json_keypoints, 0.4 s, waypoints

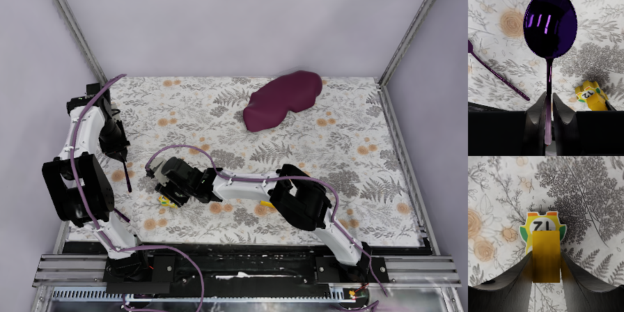R 224 231 49, 27 66 -70, 92 -40 -2, 26. L 313 380 137, 15 6 -99, 35 -94 0, 5. Camera -175 25 969, 51 1 -86, 0 -100 -1
{"right": {"points": [191.4, 151.7, 132.9, 203.2, 240.1, 49.3, 245.4, 221.8, 48.6]}, "left": {"points": [294.6, 373.4, 255.7, 317.2, 368.5, 137.2, 308.4, 392.2, 137.3]}}

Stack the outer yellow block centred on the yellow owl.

{"right": {"points": [191.6, 160.1, 131.4, 217.0, 247.3, 52.2, 235.4, 239.5, 52.2]}, "left": {"points": [294.6, 373.4, 255.7, 316.1, 370.9, 137.2, 309.1, 389.7, 137.2]}}
